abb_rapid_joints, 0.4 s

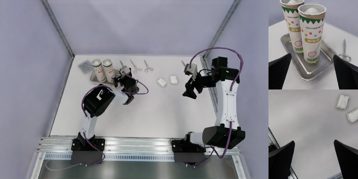R joints -12 77 90 -85 -44 -68, 254 -260 278, 34 64 -69, 89 -45 3, 80. L joints -43 120 61 69 -83 10, 426 144 162, 76 65 2, 65 -76 1, 83. Camera -171 16 963, 52 1 -86, 1 -100 -1
T_ROB_R: MoveAbsJ [-11.5,77.1,89.8,-85.5,-43.8,-68.3], vmax, fine, tool0;
T_ROB_R: g_MoveTo 79.7;
T_ROB_L: MoveAbsJ [-43.4,119.5,61.4,68.8,-83.3,10.0], vmax, fine, tool0;
T_ROB_L: g_MoveTo 82.7;

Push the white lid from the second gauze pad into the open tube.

T_ROB_R: g_MoveTo 79.6;
T_ROB_L: MoveAbsJ [-44.0,119.9,60.0,68.5,-83.5,10.7], vmax, fine, tool0;
T_ROB_L: g_MoveTo 83.8;
